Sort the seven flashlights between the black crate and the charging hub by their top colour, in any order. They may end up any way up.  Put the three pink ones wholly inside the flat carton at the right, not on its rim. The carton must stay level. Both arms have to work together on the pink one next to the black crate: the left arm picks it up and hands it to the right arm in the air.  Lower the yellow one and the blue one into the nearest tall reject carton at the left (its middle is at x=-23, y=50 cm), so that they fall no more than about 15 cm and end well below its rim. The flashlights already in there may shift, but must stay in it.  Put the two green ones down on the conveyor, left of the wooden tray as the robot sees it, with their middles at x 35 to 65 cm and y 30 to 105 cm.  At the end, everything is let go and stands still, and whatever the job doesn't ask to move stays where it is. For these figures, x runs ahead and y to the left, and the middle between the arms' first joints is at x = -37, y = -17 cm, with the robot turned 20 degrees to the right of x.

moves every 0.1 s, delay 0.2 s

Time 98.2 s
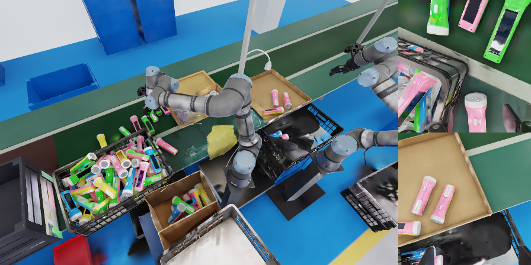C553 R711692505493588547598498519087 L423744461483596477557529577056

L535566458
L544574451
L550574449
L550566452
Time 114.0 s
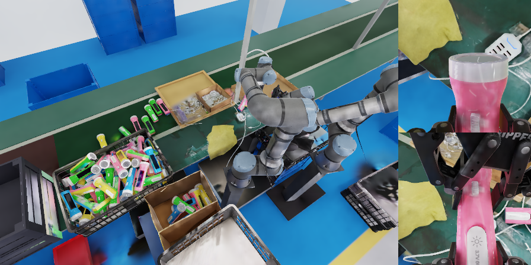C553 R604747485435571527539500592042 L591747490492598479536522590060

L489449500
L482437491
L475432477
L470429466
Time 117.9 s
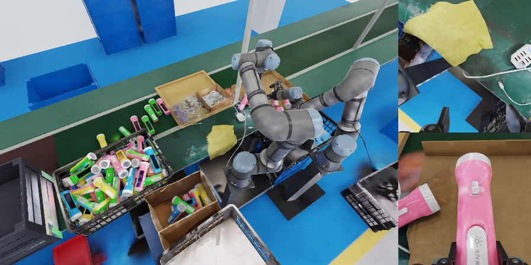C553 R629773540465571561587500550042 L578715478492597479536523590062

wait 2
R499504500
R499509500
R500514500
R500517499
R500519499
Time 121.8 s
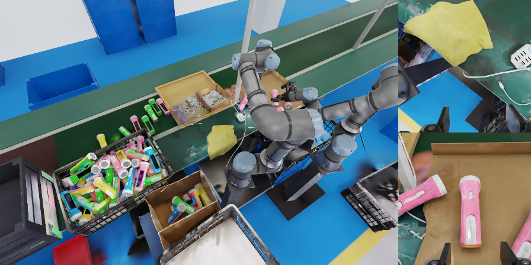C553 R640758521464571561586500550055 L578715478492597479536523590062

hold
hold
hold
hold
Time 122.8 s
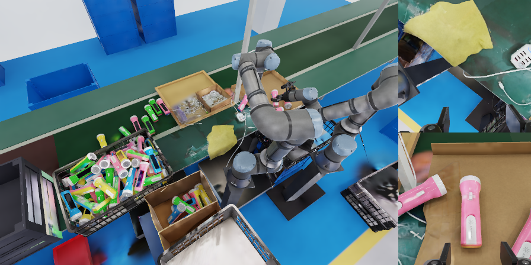C553 R640758521464571561587500550055 L578715478492597479536523590062

done
